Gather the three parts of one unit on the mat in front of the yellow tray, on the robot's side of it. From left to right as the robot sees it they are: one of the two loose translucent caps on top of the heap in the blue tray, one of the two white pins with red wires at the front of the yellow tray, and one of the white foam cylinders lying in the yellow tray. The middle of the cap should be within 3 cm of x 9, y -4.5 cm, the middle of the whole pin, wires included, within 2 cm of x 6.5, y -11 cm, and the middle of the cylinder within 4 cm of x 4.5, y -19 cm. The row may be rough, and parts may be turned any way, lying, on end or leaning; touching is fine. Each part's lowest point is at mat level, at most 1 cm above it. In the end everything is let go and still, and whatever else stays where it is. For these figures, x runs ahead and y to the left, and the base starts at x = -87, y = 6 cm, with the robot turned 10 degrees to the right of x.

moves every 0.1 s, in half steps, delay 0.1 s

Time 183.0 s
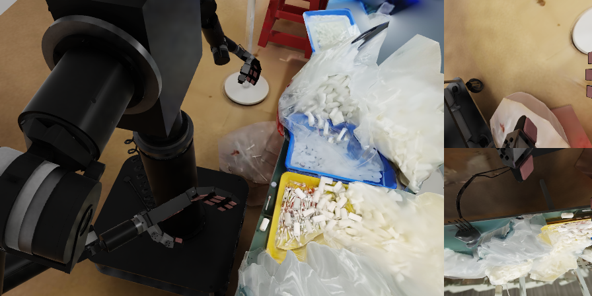C555 R477767358526593526596473500117e372689293 L523837592552561440516424437117e482704553 E500556

B509504475
B509504475
B509505474
B510505474
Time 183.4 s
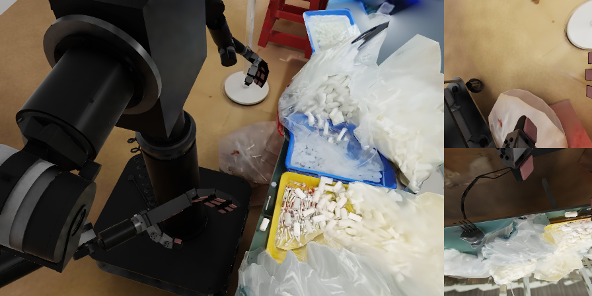C555 R476767357527593525596473497117e369689295 L531837589550561438514424437117e488704552 E500556

B510505474
B510504475
B509504475
B509504475
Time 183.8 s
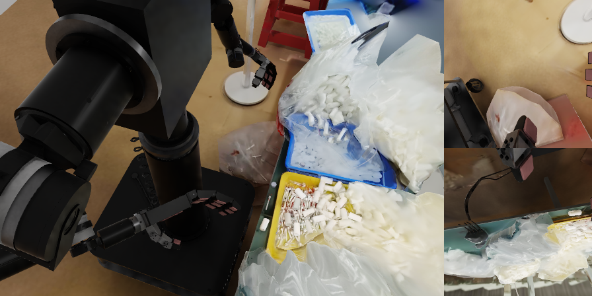C555 R476767356528593524596473492117e365689299 L541837586547561436511424436117e496704550 E500556

B509504475
B509504475
B509504475
B509504475
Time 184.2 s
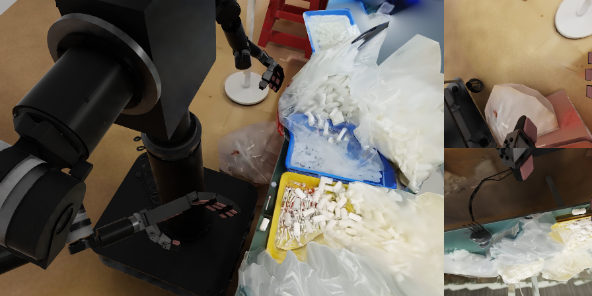C555 R475767355529593523596473488117e363689303 L549837582544561434509424436117e503704548 E500556

B509505475
B509505474
B509505474
B509504474
